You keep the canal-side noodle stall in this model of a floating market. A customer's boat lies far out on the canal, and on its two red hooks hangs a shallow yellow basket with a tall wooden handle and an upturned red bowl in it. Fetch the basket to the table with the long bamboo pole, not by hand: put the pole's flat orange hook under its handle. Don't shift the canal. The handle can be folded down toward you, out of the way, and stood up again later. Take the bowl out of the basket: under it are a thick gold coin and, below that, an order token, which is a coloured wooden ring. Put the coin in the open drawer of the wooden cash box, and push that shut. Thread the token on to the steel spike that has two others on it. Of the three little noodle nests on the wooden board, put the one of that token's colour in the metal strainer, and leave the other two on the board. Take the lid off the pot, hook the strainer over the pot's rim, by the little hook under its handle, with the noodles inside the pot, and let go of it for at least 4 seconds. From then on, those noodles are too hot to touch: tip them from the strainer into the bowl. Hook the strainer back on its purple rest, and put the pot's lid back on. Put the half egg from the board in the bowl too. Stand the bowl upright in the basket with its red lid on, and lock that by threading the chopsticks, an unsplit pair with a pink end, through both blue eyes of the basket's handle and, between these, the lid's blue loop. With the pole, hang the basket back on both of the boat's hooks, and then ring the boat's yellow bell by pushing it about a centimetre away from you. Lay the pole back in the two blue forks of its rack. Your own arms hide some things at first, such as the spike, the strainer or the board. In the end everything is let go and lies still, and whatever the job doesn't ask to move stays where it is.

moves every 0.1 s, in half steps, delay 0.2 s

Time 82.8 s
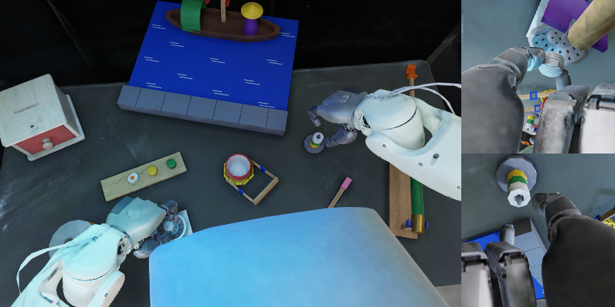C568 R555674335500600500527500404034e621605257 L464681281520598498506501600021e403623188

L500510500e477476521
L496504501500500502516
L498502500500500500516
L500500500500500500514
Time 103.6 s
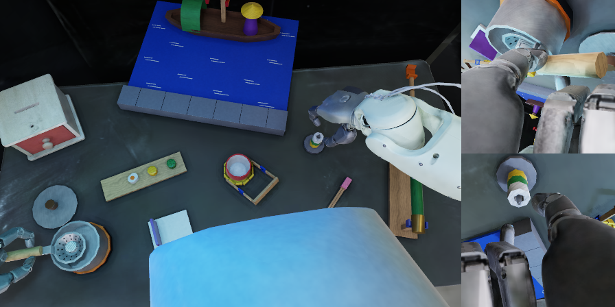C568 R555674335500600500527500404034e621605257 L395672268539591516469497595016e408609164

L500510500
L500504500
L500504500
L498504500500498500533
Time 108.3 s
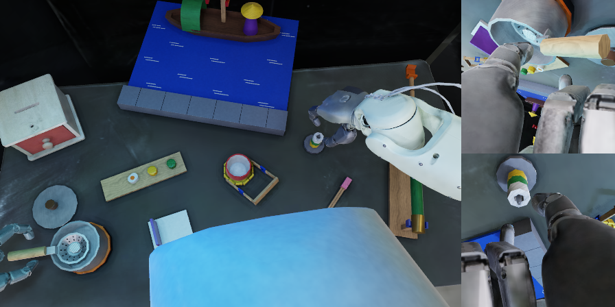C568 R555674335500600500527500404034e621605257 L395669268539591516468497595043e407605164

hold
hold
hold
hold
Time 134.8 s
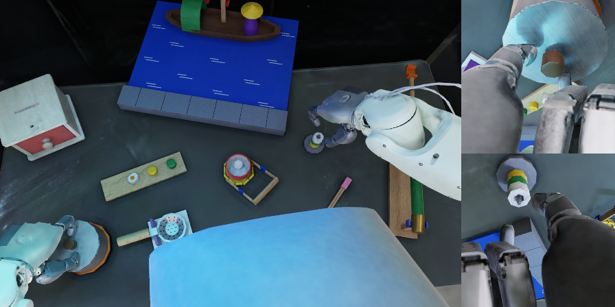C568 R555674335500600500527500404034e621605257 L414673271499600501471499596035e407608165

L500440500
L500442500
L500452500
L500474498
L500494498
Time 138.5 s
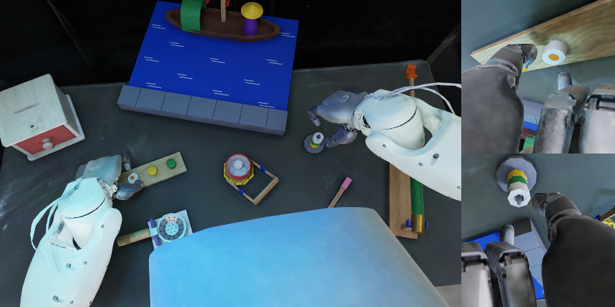C568 R555674335500600500527500404034e621605257 L437689313517598511442501582035e417642202

L500508500e519514496
L502506498500500500463
L500502500500500500463
L500500500500500500485
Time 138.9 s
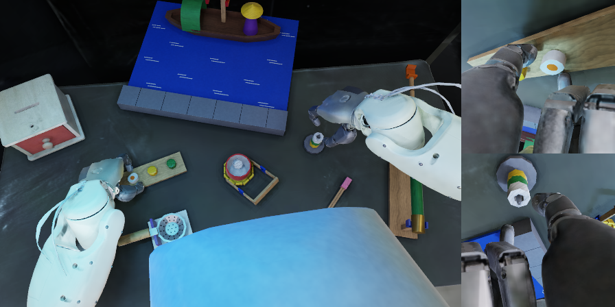C568 R555674335500600500527500404034e621605257 L437691313517598511442500582018e419643201

L500500500500500500485
L500500500500500500485
L500456500
L500410500
L498440502
L500486500e508506501
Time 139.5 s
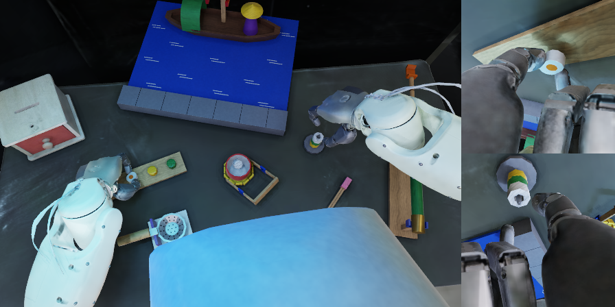C568 R555674335500600500527500404034e621605257 L437682312517598511442501582018e419643201

Le510506499
hold
hold
hold
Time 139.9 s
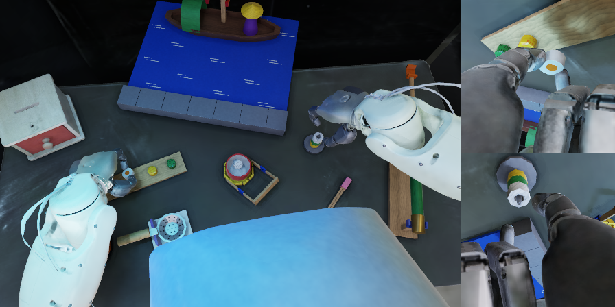C568 R555674335500600500527500404034e621605257 L437680313517598511442501582018e420643202

L516500504500504500490e501502508
L561502516499516496490e507506525
L614500526499530492490e512510548
L656494528501540492490e518510565
L679488521502548496490e522506577
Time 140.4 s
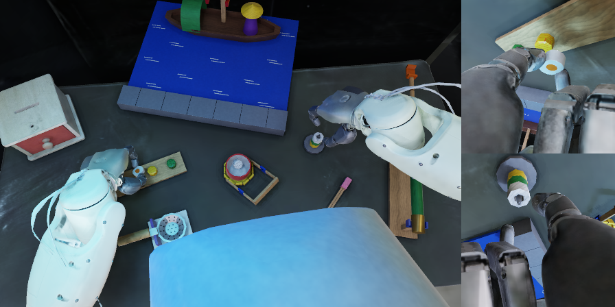C568 R555674335500600500527500404034e621605257 L451680315521597508453503588018e421644208

L682484509502552498490e524500584
L668484497504550502490e522494583
L638486489503546506490e521488573
L600490487503536508490e517488559
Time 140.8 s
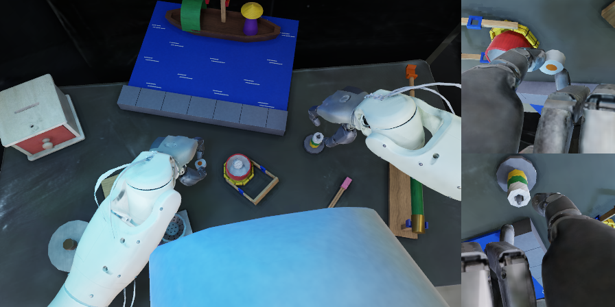C568 R555674335500600500527500404034e621605257 L489678317524597501488502599018e425644223

L558494489503520506490e510492535
L521498497502508502490e504496513
hold
hold
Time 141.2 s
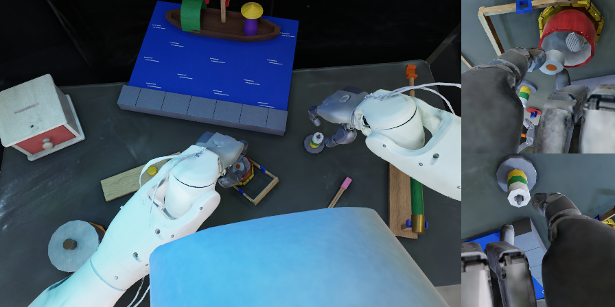C568 R555674335500600500527500404034e621605257 L503677315520598498506500600018e428643232

hold
hold
L500510502
L502524502
L502528502502498498490
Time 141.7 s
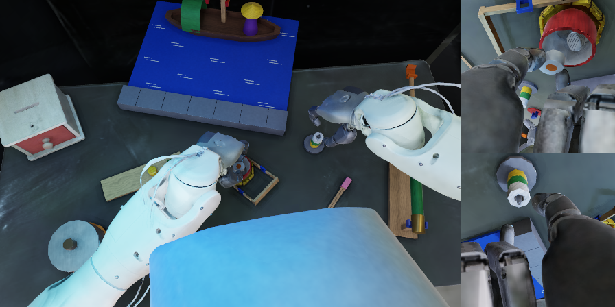C568 R555674335500600500527500404034e621605257 L503678315520598498506500600018e428643232

L500516500
L500508498e489490507
L500506500e489490511
L498504502500500500514
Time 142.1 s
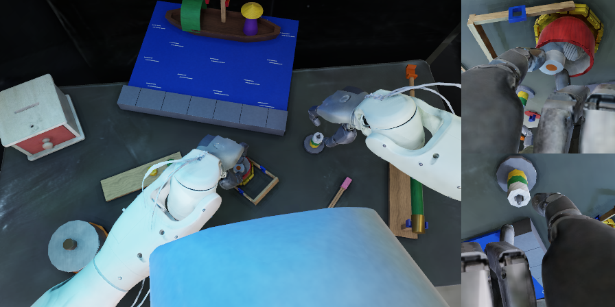C568 R555674335500600500527500404034e621605257 L504682315521598499505499600018e428643231

L500502500500500500513
L500500500500500500511
hold
hold
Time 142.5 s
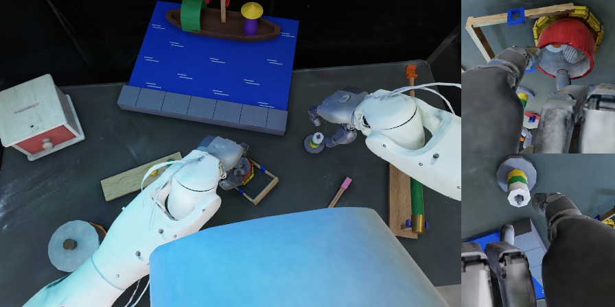C568 R555674335500600500527500404034e621605257 L503682316521598500505499600025e426642232

hold
hold
L500460500
L500420500
L500434502500500500540
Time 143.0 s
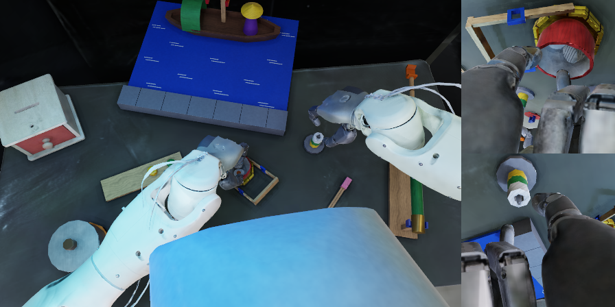C568 R555674335500600500527500404034e621605257 L503679315521598499505500600025e426642233

L502464500500500500540
L502484498500500500540
L500496500500500500531
L500500500500500500519
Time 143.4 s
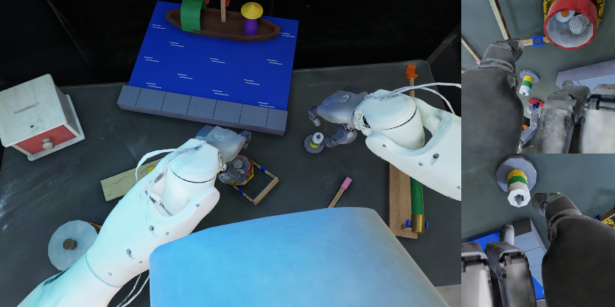C568 R555674335500600500527500404034e621605257 L503669316521598499505499600074e427641234

L500500500500500500507
hold
hold
hold
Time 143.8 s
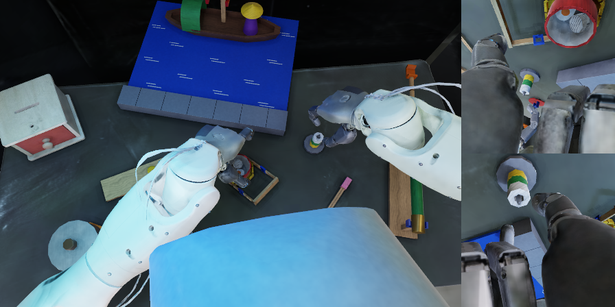C568 R555674335500600500527500404034e621605257 L503669316521598499505500600092e426641234

L496504499496502498500e498498500
L489516495489504493500e490496499
L477526491478504485500e480490496
L465528490471504478500e472486495
L455520492468504470500e467482492
L446504495469502462500e465480490
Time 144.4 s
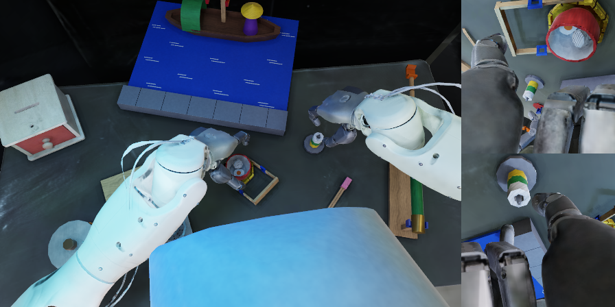C568 R555674335500600500527500404034e621605257 L499674314531594484509514599092e423639233

L439486500473500456500e463478487
L437470506477496455500e465476490
L436458512483494458500e467476490
L438452514489492460500e473480491
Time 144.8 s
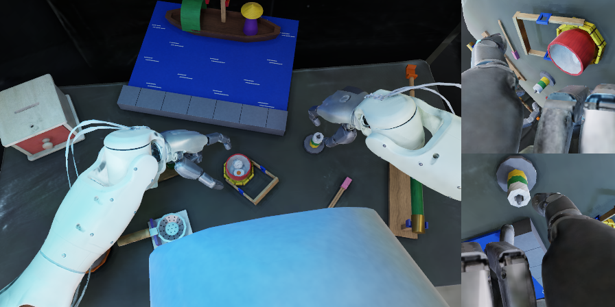C568 R555674335500600500527500404034e621605257 L487672313558573465517531594092e416635231

L448458514494492469500e479484491
L469476508498496484500e488490497
L490490503501500494500e496496499
hold
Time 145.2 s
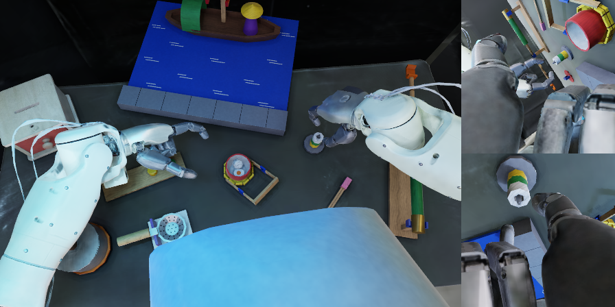C568 R555674335500600500527500404034e621605257 L477664316575557465520531593092e411631229

hold
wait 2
R498500500500500502500e500498500
R494500499497502506500e500496502
R490500503497508512500e499492506
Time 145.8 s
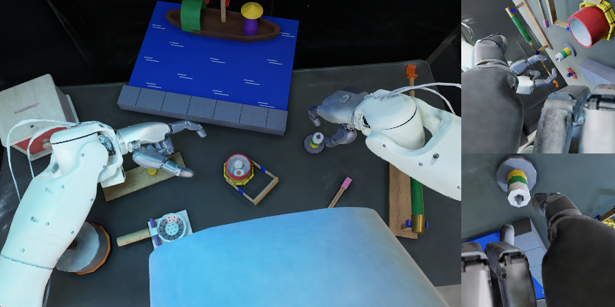C568 R554674335499600499527500404034e621605257 L477663316575556465521531593092e411631229

R487500506494512517500e499486508
R491498509493516521500e499482510
R494496513493522523500e501478510
R501494520493528523500e498476512
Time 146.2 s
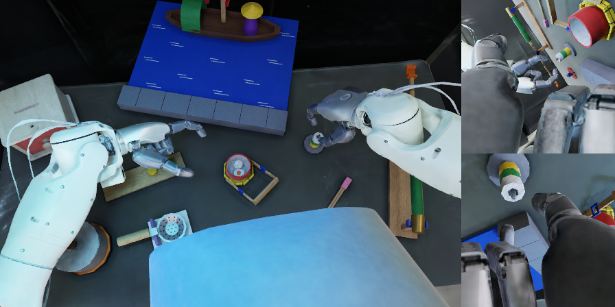C568 R552674336487599496519498402035e621602258 L477663316575556465521531593092e411631229

R509492527493534523500e498474512
R520490535493538523500e498472512
R531490540493542523500e499470510
R541490543493544521500e499470508
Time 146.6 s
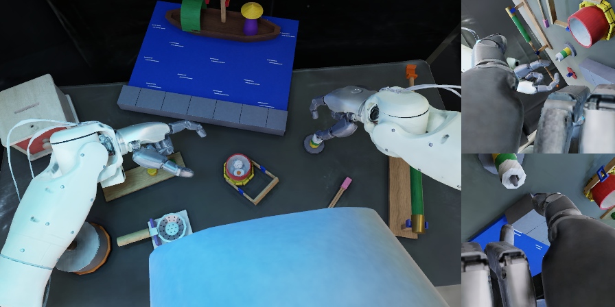C568 R554673341468595495495494400035e620597260 L477663316575556465521531593092e411631229

R551488545496546518500e499472506
R559488542498546516500e501472504
R564488538498544512500e502474502
R562488534497540510500e500478502
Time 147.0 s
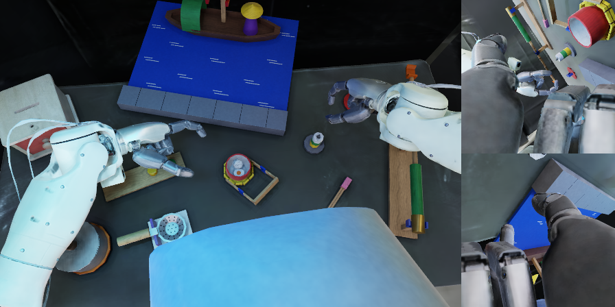C568 R566671350454588507460486409035e620591262 L477663316575556465521531593092e411631229

R553490527499534508500e500482502
R542494519499526506500e500488500
R525496511499514504500e500492500
R509498505e500496500
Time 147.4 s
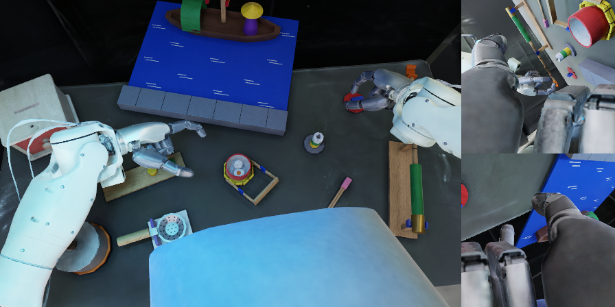C568 R575670355451586516443482420035e621587262 L477663316575556465521531593092e411631229

hold
hold
hold
hold
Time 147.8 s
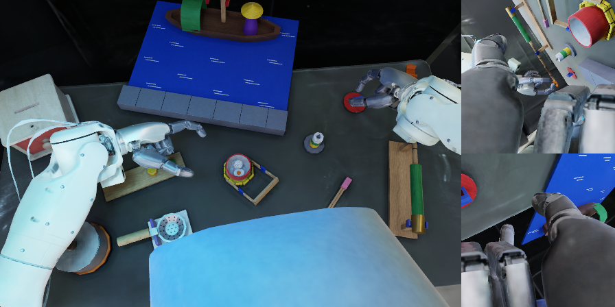C568 R576669355451586517441482421035e620587263 L477663316575556465521531593092e411631229

R501506504500506500500e495500505
R502520514500518502500e483502520
R505538525500532502500e467506534
R512550530500544500500e452508546
R521552529501552496500e443508549
R529546526503552492500e440510547
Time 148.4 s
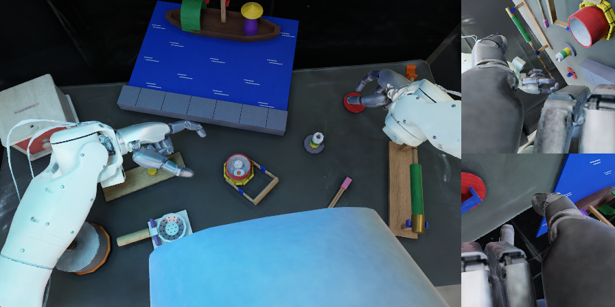C568 R578677360455585528425481437035e614588269 L477663316575556465521531593092e411631229

R530538516503548492500e440508541
R527524509503540492500e452506530
R515512506503524494500e469504518
R506506501502508496500e487502506
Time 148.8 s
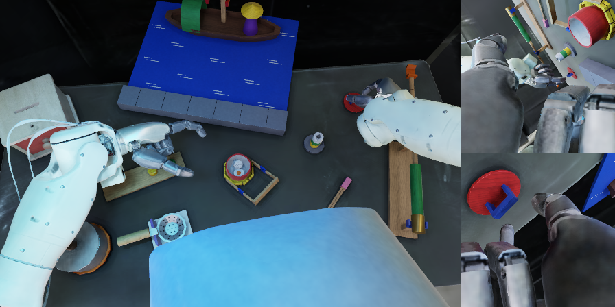C568 R584684364474586544406487469035e603589277 L477663316575556465521531593092e411631229

hold
hold
hold
hold
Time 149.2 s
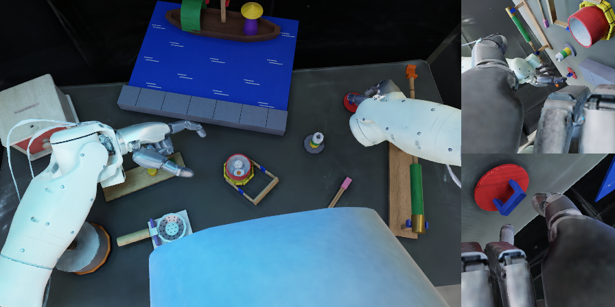C568 R585685364476586545405488471035e600590278 L477663316575556465521531593092e411631229

R498512500500500500514
R498524500500500500514
R496526499500500500508
R498520500e476502511
R498514500e476494511
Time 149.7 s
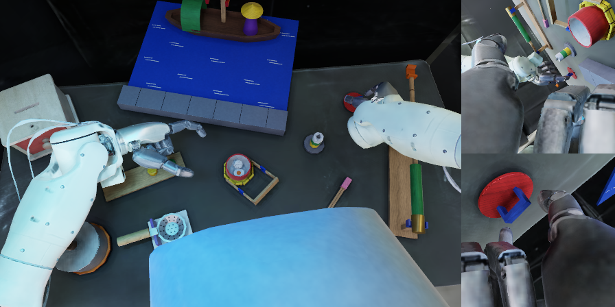C568 R585690364476586545405488471047e598592279 L477663316575556465521531593092e411631229

R498506504
R500504500500500500460
R500502500500500502460
R500500500500500502474
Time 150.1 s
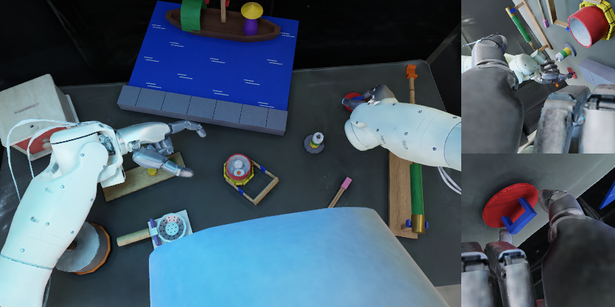C568 R584691364476586545405489471029e596592280 L477663316575556465521531593092e411631229

R500502498498500500474
R500502498498500500474
R500456500
R500410500
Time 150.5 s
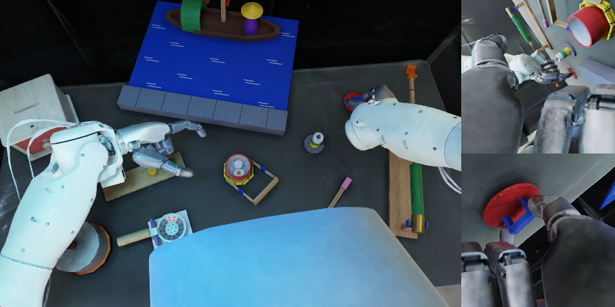C568 R584689364476586544405488471028e597588280 L477663316575556465521531593092e411631229

R503434504e504440501
R504482502e491478505
hold
hold
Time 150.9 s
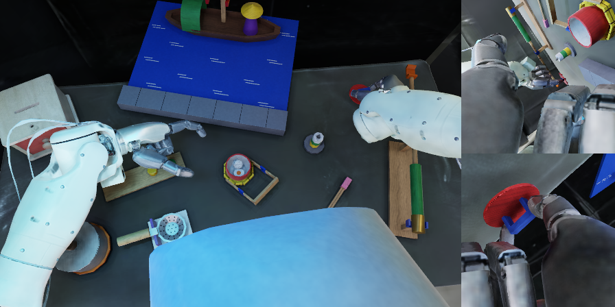C568 R585680364475586544405488471028e598582280 L477663316575556465521531593092e411631229

hold
R492498503502496498490e498502502
R470494510504484499490e496502501
R439490519506468501490e494504503
R409488521508452499490e491504505
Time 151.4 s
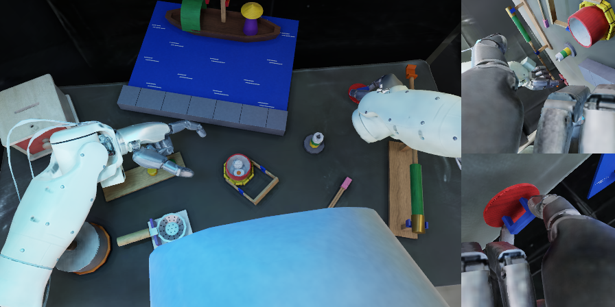C568 R582679365474586544407489466028e597582280 L477663316575556465521531593092e411631229

R383484515510438499490e487506506
R363482503510428499490e487506506
R349482485510422499490e485508506
R342486462508416499490e483508508
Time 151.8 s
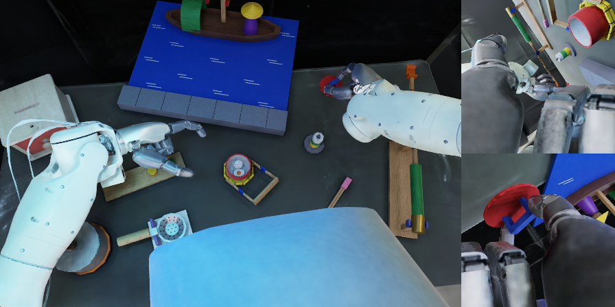C568 R553675368453583532437494423028e595583281 L477663316575556465521531593092e411631229

R344488440506412499490e481510508
R357492419504412497490e481510508
R375498402501414496490e481510508
R397502390499416494490e481510506
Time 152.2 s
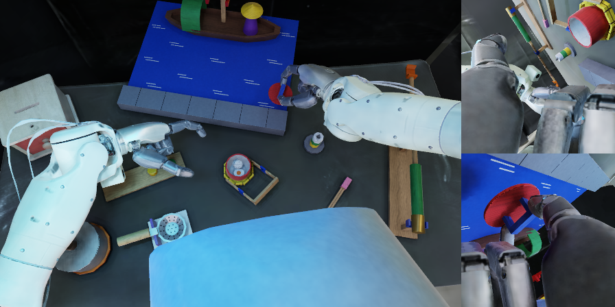C568 R522673354444583500498499400028e591585283 L477663316575556465521531593092e411631229

R423506389497422492490e483510506
R447508394495430491490e483508506
R466508405495438491490e483508504
R482508419493448491490e487508504
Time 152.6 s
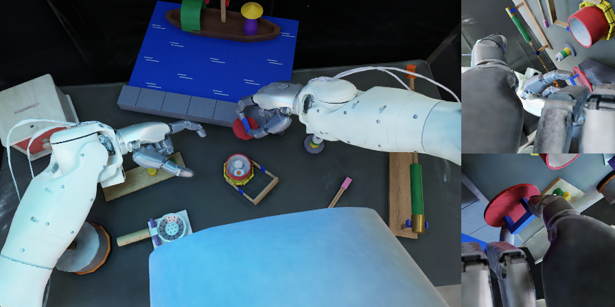C568 R507674333456585472548496412028e588587284 L477663316575556465521531593092e411631229

R492508434493460491490e490506503
R498506453497470492490e492504501
R499502474499482496490e496502501
R499500490e498500500
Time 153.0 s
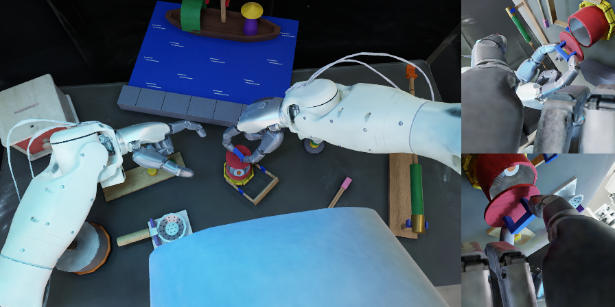C568 R505675320473586457573489432028e586588284 L477663316575556465521531593092e411631229

hold
hold
hold
hold
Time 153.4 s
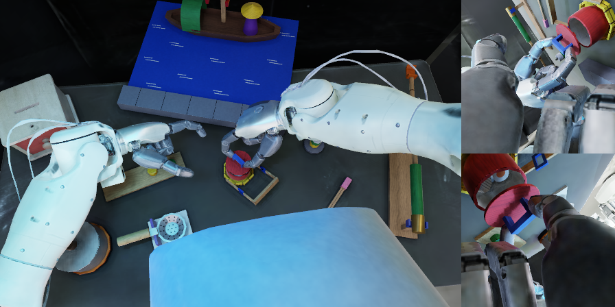C568 R504675318474586456574489434028e585589285 L477663316575556465521531593092e411631229

R500512500502502502490
R500524502
R502528502501502504490
R500518500
R500510500
R500506500
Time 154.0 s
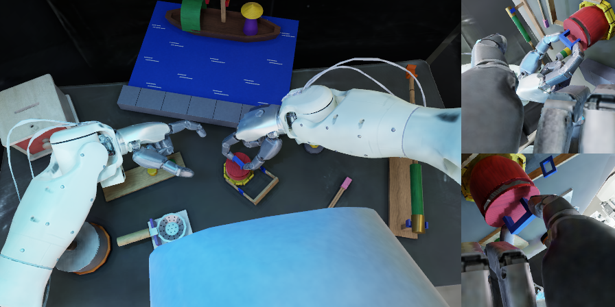C568 R505680318472586457574491433028e585591284 L477663316575556465521531593092e411631229

R500504500502500500524
R500500500502500500524
R500500500500500500519
hold
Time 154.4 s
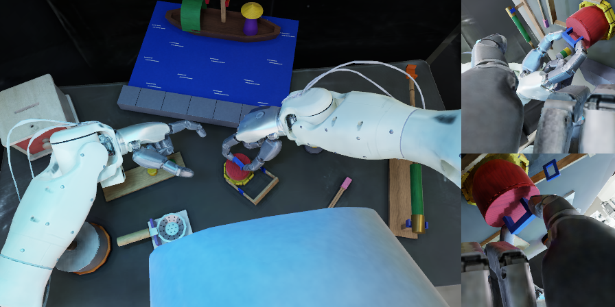C568 R504681318472586458574491433044e584592284 L477663316575556465521531593092e411631229

hold
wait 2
R500464500
R500430500
R501440504502502500540e527472493
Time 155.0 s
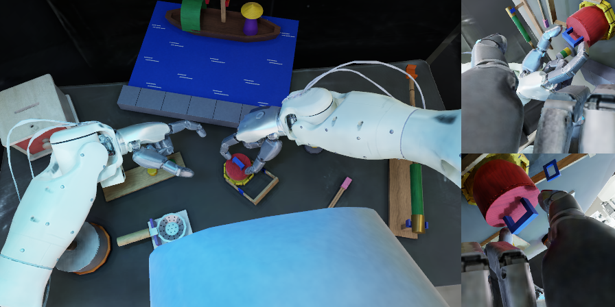C568 R504678318472586457574491434047e586591284 L477663316575556465521531593092e411631229

R502464502500500500540e521488495
R502486500500500500521
R500496500
hold
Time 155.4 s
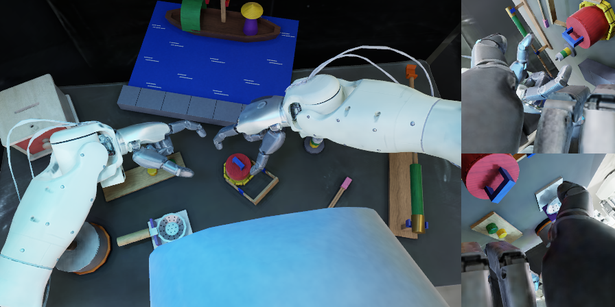C568 R504669318472586458574492433086e589586283 L477663316575556465521531593092e411631229

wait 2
R502504498500502500500e506504497
R509516489503506504500e528518489
R521528478507512511500e553534477
R532530472510520513500e573544461
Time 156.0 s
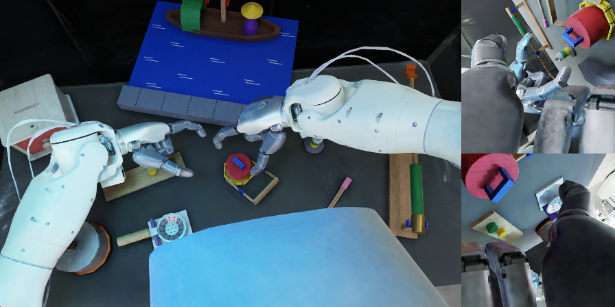C568 R505670317470586460573494432087e594588281 L477663316575556465521531593092e411631229

R538522471514526516500e588546445
R545508476518532518500e594544429
R555490483522536519500e593536417
R562474488524536519500e586522410
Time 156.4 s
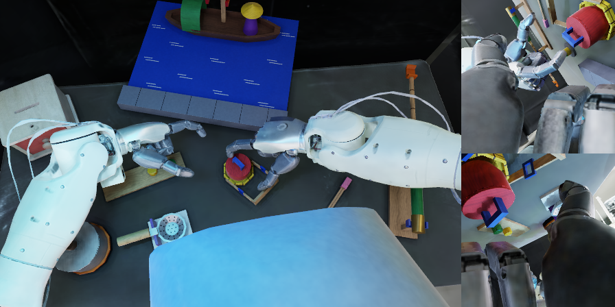C568 R513675311453585476559510420087e609596271 L477663316575556465521531593092e411631229

R564464490524534515500e572508412
R557460493521530511500e556498422
R545464496517522508500e540494441
R529476496509512505500e523494465
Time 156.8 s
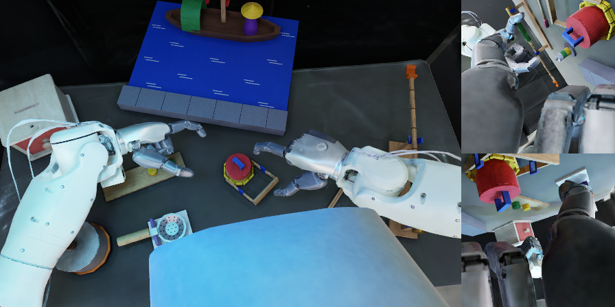C568 R525667309441581505536531412087e624600255 L477663316575556465521531593092e411631229

R510490497e508496487
hold
hold
hold
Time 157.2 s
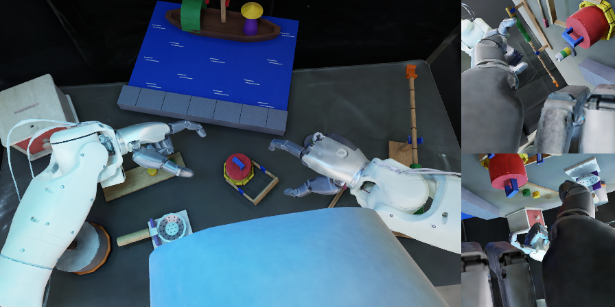C568 R528664308440579511530535411087e627600249 L477663316575556465521531593092e411631229

hold
R497528508502504500500e491516509
R486586514506508503500e468554526
R473628505507510505500e450584530
R473604491503508504500e456572517
R485544490e479532505
